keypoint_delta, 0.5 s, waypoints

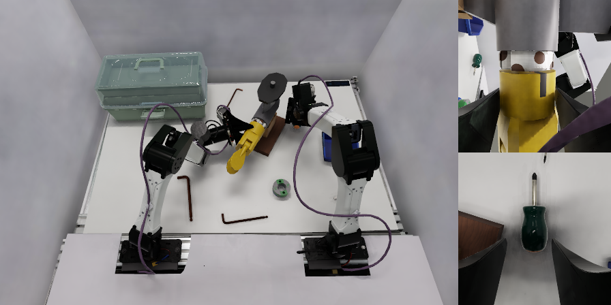R 257 899 671, 12 76 64, 98 0 -18, 52. L 61 798 544, 96 -16 22, -19 -98 12, 62. Camera 946, -2 87 50, 100 2 0

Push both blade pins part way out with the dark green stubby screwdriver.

R505529509503502496494502498 L501499499501504497499494500
